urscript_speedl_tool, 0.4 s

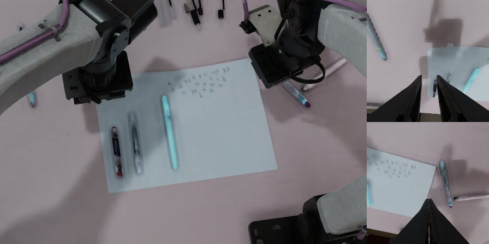R 244 779 318, -4 100 2, 89 3 45, 0. L -49 795 272, -3 100 -6, 98 4 21, 27. Camera 851, 12 95 28, 99 -12 0

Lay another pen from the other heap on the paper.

speedl(in_tool([-0.008, 0.085, 0.037, -0.04, -0.10, -0.55]), a=5) # right
rq_move(255) # right
speedl(in_tool([0.000, 0.001, 0.000, 0.00, 0.00, 0.00]), a=5) # left
rq_move(179) # left
